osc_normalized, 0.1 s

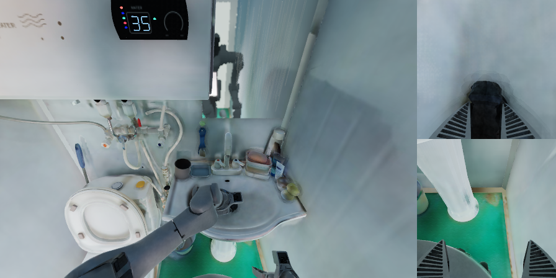R 299 -242 -103, 49 -2 -87, -2 -100 1, 119. L 525 -87 36, 45 -33 -83, -89 -8 -45, 43. Base. Camera 46 25 744, 84 -1 -54, -1 -100 0

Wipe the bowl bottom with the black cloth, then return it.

[0.000, 0.000, 0.000, 0.000, 0.000, 0.000, -0.98, 0.047, 0.082, 0.084, 0.009, 0.000, 0.033, 0.35, 0.000, 0.000, 0.000]
